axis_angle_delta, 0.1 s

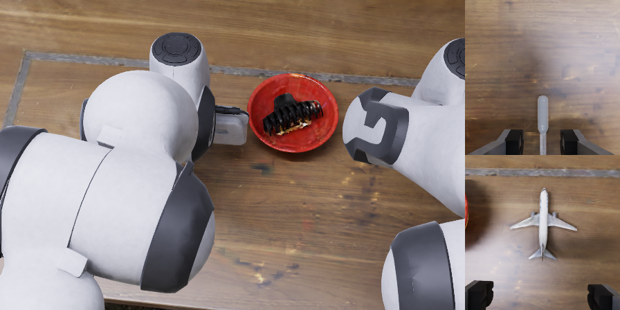R 571 -226 135, 13 0 -99, 0 -100 0, 78. L 579 153 52, 1 -1 -100, 0 100 -1, 29. Camera 3 25 1135, 46 4 -89, 9 -100 0

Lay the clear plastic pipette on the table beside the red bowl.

right position: 0.0 0.0 0.0; gripper: 7.8
left position: -1.9 0.1 5.0; rotation: 0.75 0.60 0.27 0.5; gripper: 3.4
